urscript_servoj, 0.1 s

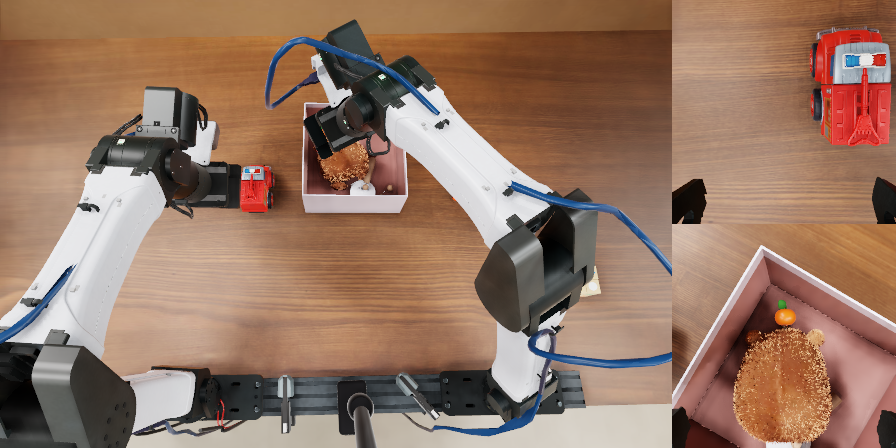R joints 31 120 108 -53 1 2, 433 10 155, 36 20 -91, 49 -87 0, 92. L joints -4 89 67 -54 -2 -2, 327 232 139, 26 0 -96, -3 -100 -1, 79. Camera 61 29 780, 30 -1 -95, -2 -100 0
servoj([0.5480, 2.0942, 1.8856, -0.9300, 0.0123, 0.0332]) # right
rq_move(2) # right
servoj([-0.0678, 1.5463, 1.1779, -0.9375, -0.0291, -0.0353]) # left
rq_move(36) # left

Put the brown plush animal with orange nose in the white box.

servoj([0.5468, 1.9868, 1.8364, -0.9398, 0.0090, 0.0317]) # right
rq_move(0) # right
rq_move(33) # left
